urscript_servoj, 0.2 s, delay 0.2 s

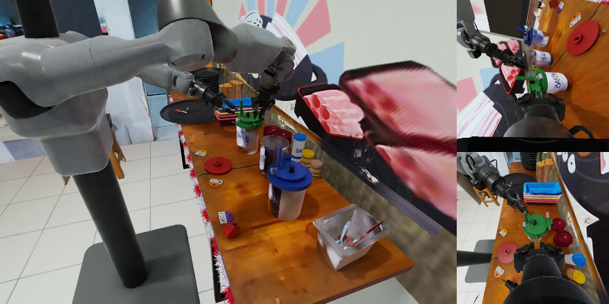R joints 43 72 -90 54 65 -23 -62, 635 31 212, 2 49 -87, 100 -3 0, 19. L joints 16 -22 32 -101 20 -8 10, 596 186 184, 70 -62 -37, -32 19 -93, 20. Camera 266 -771 590, 25 81 -53, 96 -29 -1
servoj([0.7455, 1.2652, -1.5652, 0.9411, 1.1287, -0.4018, -1.0796]) # right
rq_move(201) # right
servoj([0.2725, -0.3868, 0.5658, -1.7567, 0.3470, -0.1477, 0.1686]) # left
rq_move(197) # left

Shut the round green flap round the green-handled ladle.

rq_move(197) # right
servoj([0.3047, -0.3887, 0.5795, -1.7845, 0.4100, -0.0667, 0.1101]) # left
rq_move(199) # left
